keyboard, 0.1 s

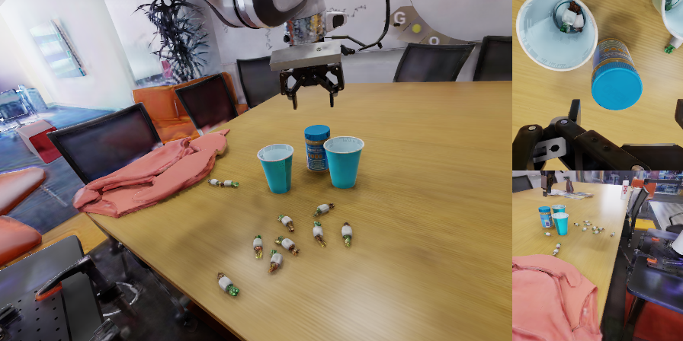R 115 208 637, 8 98 20, -94 1 34, 88. Camera 415, -9 50 86, 99 17 0

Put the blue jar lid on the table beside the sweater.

> f4 w2
